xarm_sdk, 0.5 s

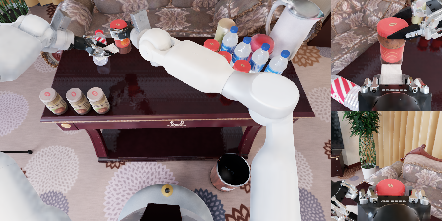R 762 227 223, 72 60 -34, 64 -77 0, 67. L 720 278 131, 47 -56 -68, -77 -64 0, 50. Camera 74 -1 764, 49 3 -87, 5 -100 0
right.set_servo_cartesian([762.4, 227.0, 223.2, -179.9, -69.9, 39.7])
right.set_gripper_position(552)
left.set_servo_cartesian([719.5, 277.8, 130.8, -179.6, -46.9, -50.6])
left.set_gripper_position(411)

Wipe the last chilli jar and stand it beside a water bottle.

right.set_servo_cartesian([762.1, 227.2, 223.1, -179.8, -69.8, 39.7])
right.set_gripper_position(215)
left.set_servo_cartesian([720.6, 273.8, 110.7, -179.9, -47.2, -50.7])
left.set_gripper_position(55)
